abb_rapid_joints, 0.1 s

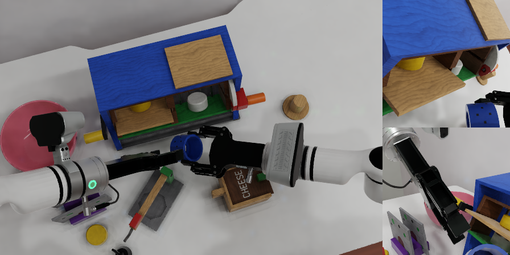R joints 14 108 57 62 -48 35 -114, 380 0 121, 47 81 -34, 87 -50 0, 50. L joints -48 -80 -23 -60 21 -42 42, 376 51 149, 12 -77 -62, -35 -62 70, 56. Camera 179 64 947, 28 -9 -96, -30 -95 0
T_ROB_R: MoveAbsJ [14.2,107.7,56.7,61.6,-47.8,34.6,-114.1], vmax, fine, tool0;
T_ROB_R: g_MoveTo 49.5;
T_ROB_L: MoveAbsJ [-48.1,-80.2,-23.1,-60.0,21.2,-41.6,42.2], vmax, fine, tool0;
T_ROB_L: g_MoveTo 55.8;

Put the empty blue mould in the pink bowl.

T_ROB_R: MoveAbsJ [14.4,107.7,56.8,61.5,-47.8,34.7,-114.2], vmax, fine, tool0;
T_ROB_R: g_MoveTo 36.8;
T_ROB_L: MoveAbsJ [-48.5,-81.2,-23.0,-59.3,21.3,-41.3,42.2], vmax, fine, tool0;
T_ROB_L: g_MoveTo 55.9;
